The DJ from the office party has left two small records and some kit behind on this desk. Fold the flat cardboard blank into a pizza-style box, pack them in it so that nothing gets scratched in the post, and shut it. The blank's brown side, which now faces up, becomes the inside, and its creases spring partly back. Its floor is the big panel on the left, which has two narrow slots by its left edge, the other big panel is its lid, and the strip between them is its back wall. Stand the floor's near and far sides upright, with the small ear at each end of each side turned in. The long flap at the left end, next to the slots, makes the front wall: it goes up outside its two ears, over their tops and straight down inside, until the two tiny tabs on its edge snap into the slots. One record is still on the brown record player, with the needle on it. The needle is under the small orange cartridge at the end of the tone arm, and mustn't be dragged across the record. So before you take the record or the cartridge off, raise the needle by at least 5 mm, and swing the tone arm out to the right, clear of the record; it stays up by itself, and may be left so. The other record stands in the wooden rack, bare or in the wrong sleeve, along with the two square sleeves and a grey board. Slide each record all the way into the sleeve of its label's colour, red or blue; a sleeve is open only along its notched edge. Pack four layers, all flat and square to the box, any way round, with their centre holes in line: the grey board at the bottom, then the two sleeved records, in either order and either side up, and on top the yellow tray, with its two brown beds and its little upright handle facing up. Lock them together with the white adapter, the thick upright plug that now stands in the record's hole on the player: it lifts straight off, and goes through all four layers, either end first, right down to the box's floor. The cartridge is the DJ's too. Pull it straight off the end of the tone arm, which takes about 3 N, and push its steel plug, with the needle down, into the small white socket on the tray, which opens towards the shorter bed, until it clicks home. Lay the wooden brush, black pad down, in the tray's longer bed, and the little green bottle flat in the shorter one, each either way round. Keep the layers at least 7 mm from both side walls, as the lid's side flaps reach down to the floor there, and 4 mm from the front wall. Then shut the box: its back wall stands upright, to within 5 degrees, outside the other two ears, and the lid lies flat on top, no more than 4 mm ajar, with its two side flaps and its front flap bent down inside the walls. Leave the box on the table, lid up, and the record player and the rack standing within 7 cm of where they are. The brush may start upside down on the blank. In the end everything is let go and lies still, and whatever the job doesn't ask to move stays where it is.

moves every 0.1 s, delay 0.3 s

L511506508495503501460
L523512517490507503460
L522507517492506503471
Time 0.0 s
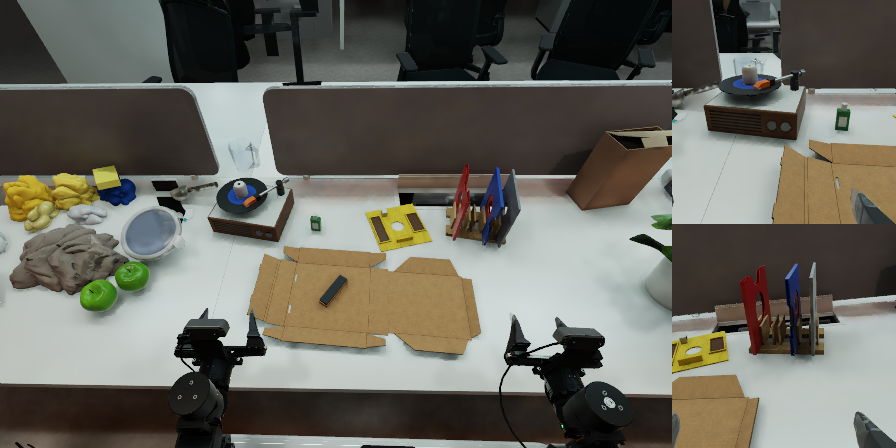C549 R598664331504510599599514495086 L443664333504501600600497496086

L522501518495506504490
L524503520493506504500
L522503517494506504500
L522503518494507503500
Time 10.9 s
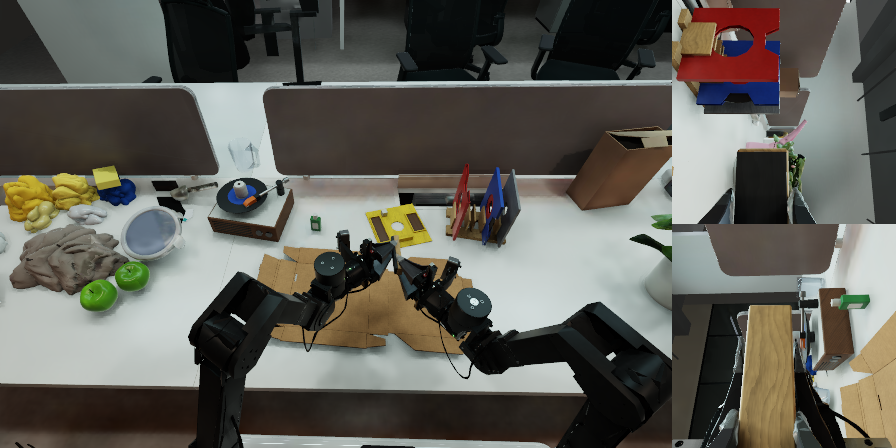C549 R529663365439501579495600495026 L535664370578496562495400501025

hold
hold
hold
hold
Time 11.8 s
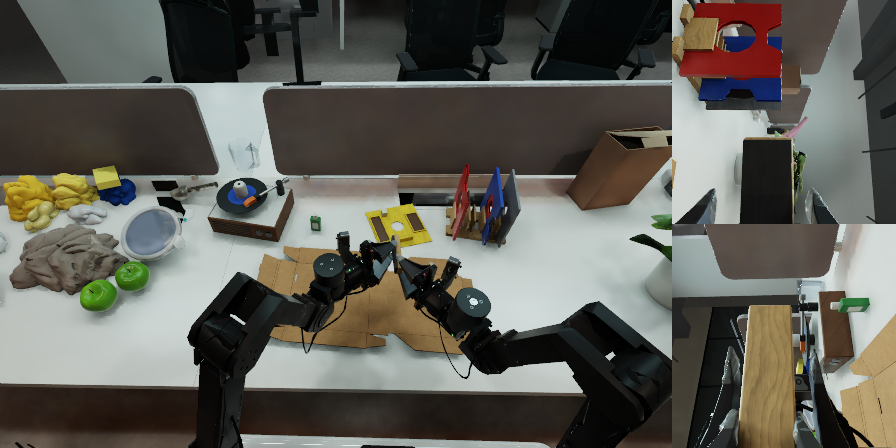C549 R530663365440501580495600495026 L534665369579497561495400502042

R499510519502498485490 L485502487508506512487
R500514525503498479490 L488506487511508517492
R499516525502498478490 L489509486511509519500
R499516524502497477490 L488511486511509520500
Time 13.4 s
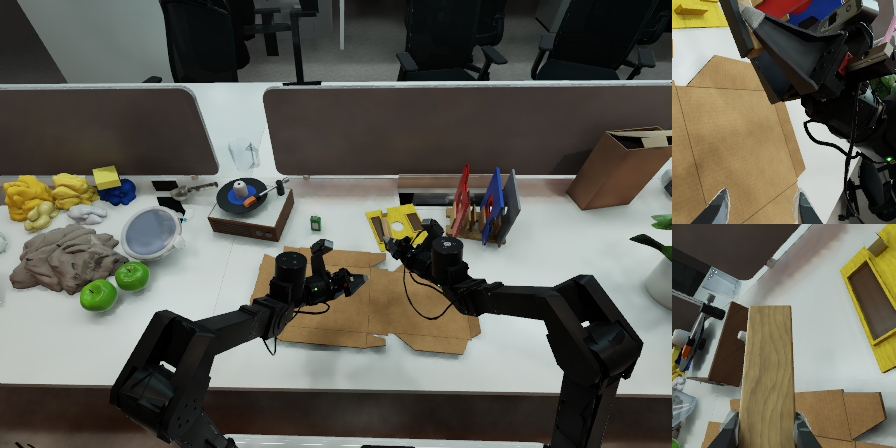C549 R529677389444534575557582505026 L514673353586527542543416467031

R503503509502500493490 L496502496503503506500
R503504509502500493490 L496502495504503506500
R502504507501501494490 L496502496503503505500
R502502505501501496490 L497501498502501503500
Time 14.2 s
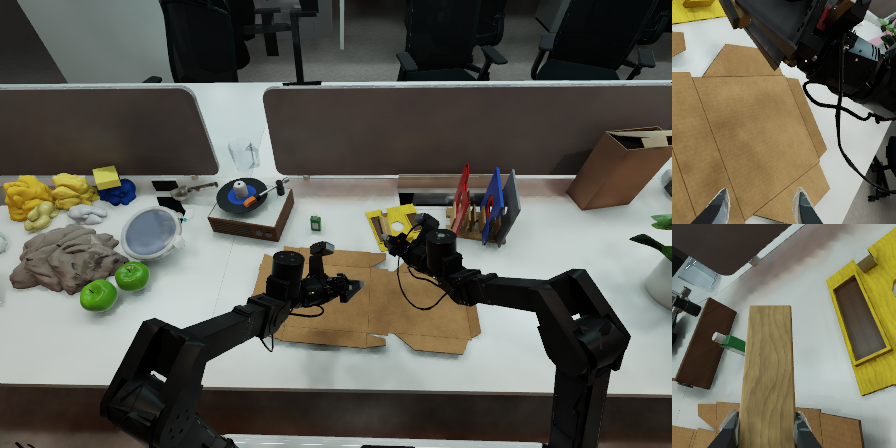C549 R530680393447540575567574507026 L511675351585534539550424459031

R501498501
R501498501
hold
hold
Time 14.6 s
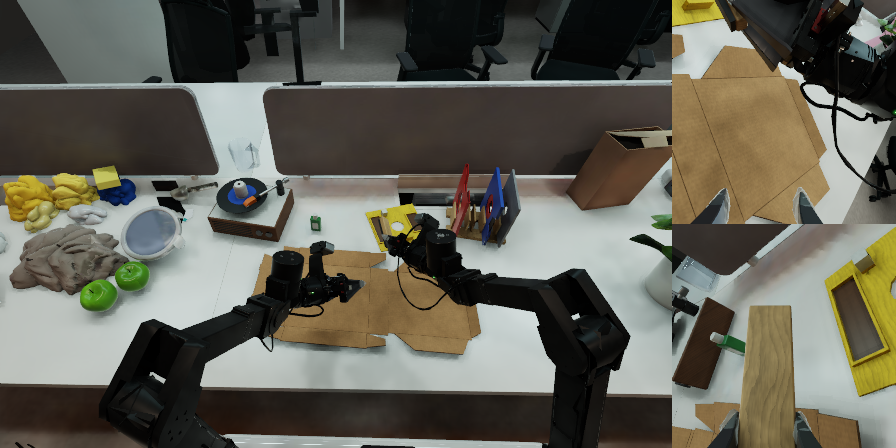C549 R530680394448540575567573507026 L511674351585534539550424458031

R500504510501499493490 L496504496503503507500
R500509520502498485490 L491506491507506513500
R501515525502498480490 L488508489509509517500
R502520523501498478490 L487508490510509518500
R501520523501498478490 L486509489510509518500
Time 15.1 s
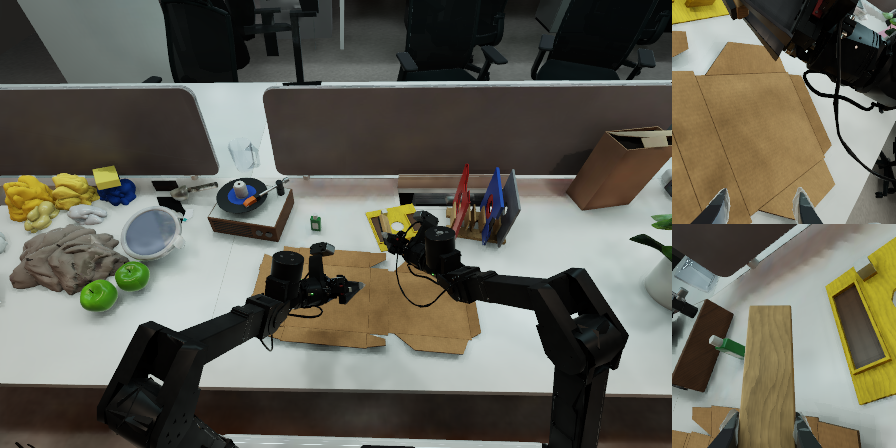C549 R530680396449541576571570509026 L509675350584538538552427456031

R501519524501498478490 L486509489511509518500
R501519523501498478490 L486509489511509518500
R501519522501497478490 L487509490510509519500
R500520521502497478490 L487509489510509519500
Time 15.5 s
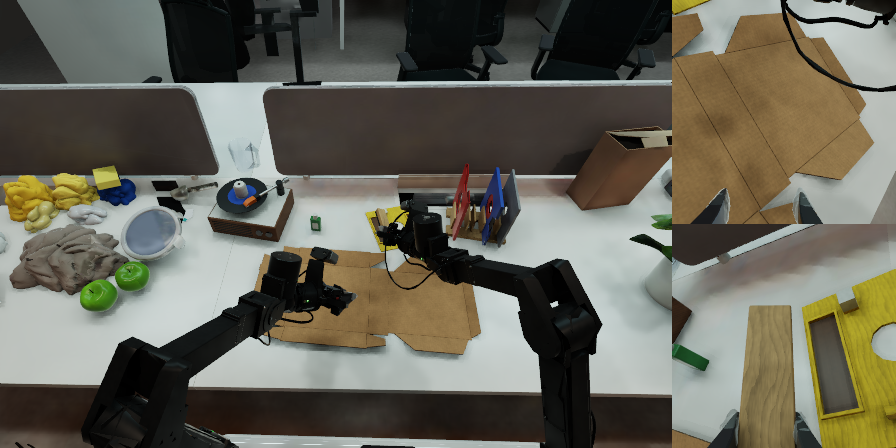C549 R530684406459551576586550513026 L504678346579551534560446442031

R500521521502497478490 L487509489510509518500
R500525515501498478490 L487508489510509518500
R500528510501498478490 L486510488509508518500
R500521504500498486490 L486510488509508519500
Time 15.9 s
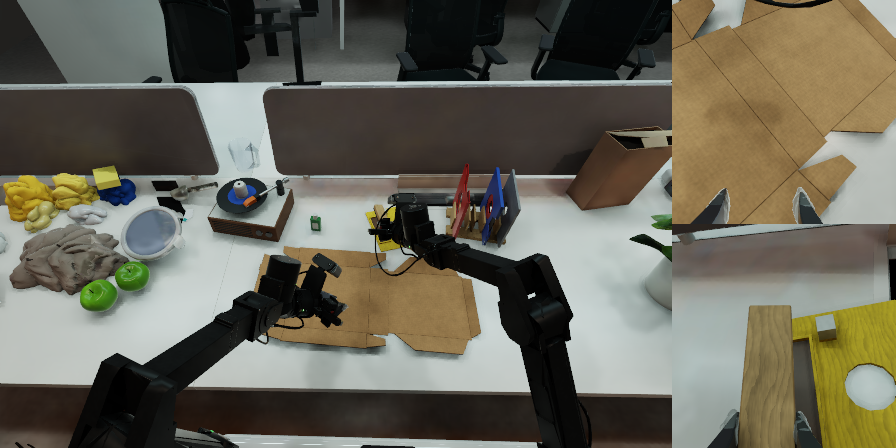C549 R531690416471557577595525517026 L497681344569563534563469429031

R500511500500499493490 L486510488509509519500
R501502500 L486510488509509518500
L486510488509509518500
L486509489509508518500
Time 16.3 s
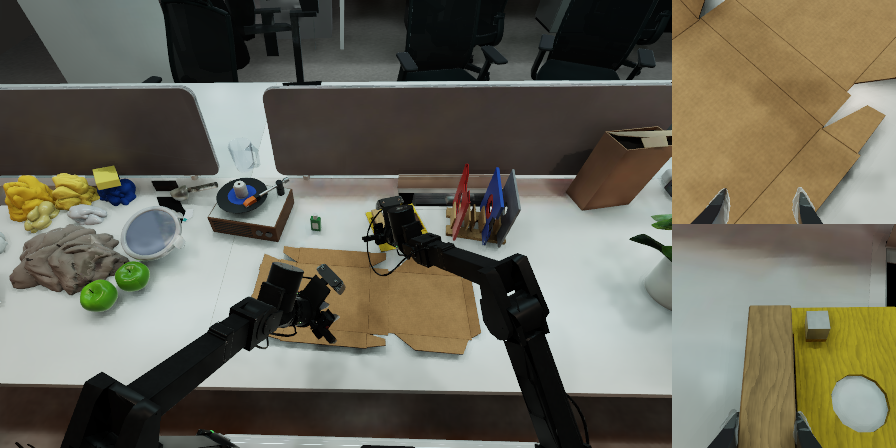C549 R532698419482562576598504520026 L492683340558573536560492420031

L485509490510508519500
L485509489509508519500
L485509489509508518500
L486509490509508518500
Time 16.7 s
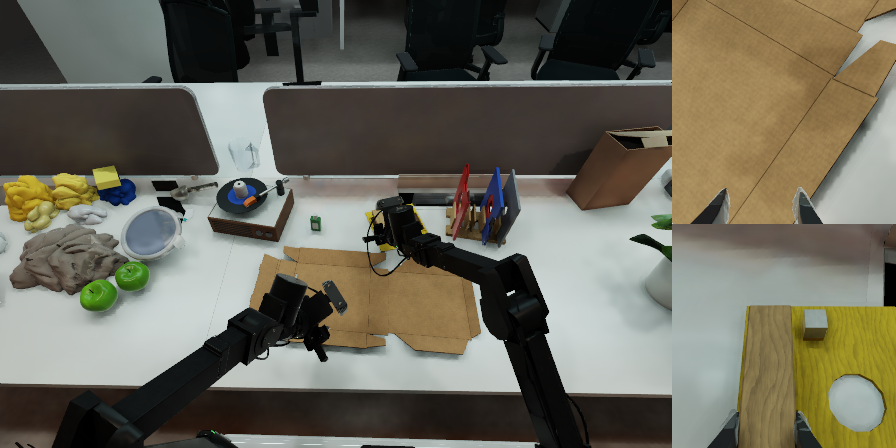C549 R532698419483562577598502520026 L486685336545580540549515414031

L486509490509508518500
L486509490509508518500
L486509491509508518500
L490505495506505512500
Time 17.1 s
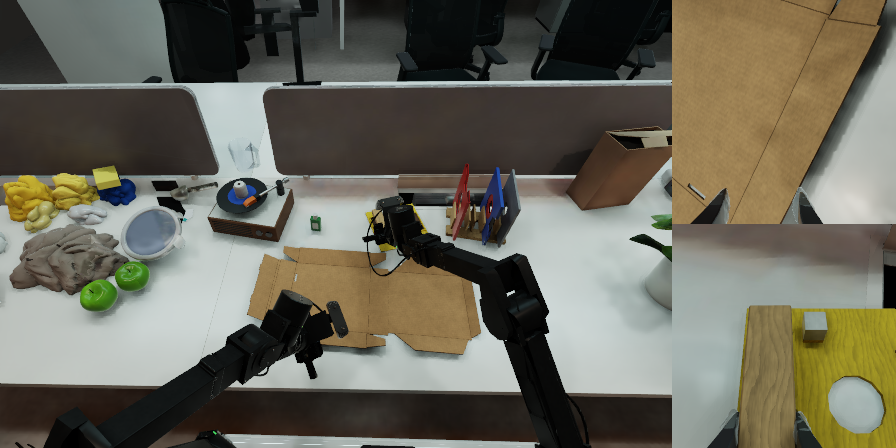C549 R532697419483562577598502520026 L481687333531583546534535413031

L492504497506504510500
L493504497506504510500
L492506496506504510500
L494503499505502507500
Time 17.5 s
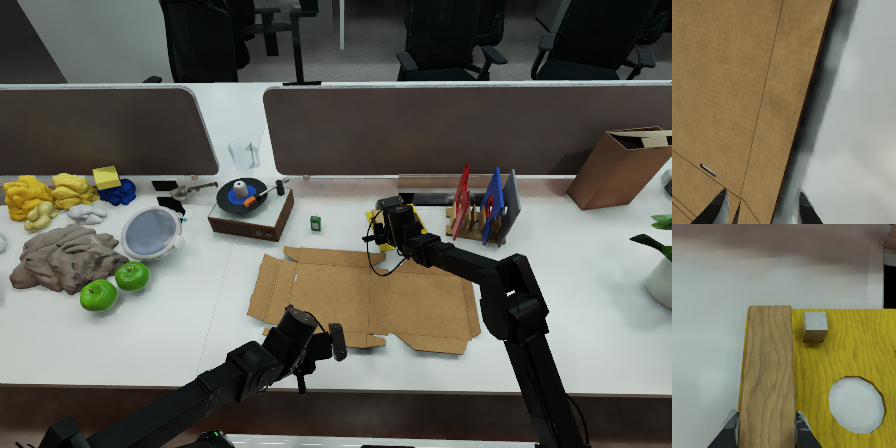C549 R532697419483562577598502520026 L477689330520583551518548414031

L496504502505502507500
L498505504505503508500
L498507504505504509500
L498506504505504508500
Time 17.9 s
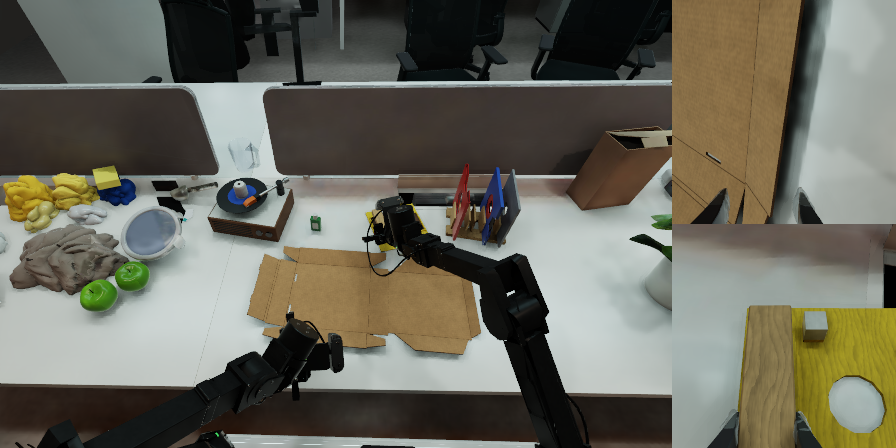C549 R532697419483562577598502520026 L474690328514582556508555417031

L498503504504502505500
L499501503
hold
hold
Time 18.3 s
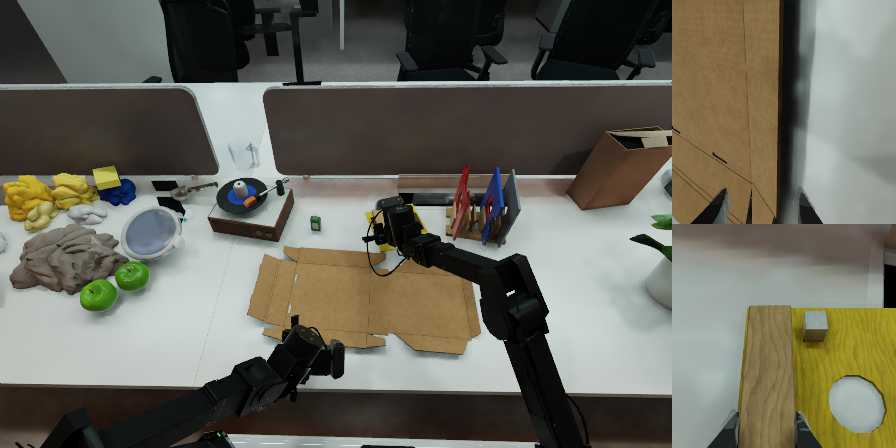C549 R532697419483562577598502520026 L474692329509580559497560420031

hold
R500503501499500500490
R500507501497500500490
R500513502
R500517502
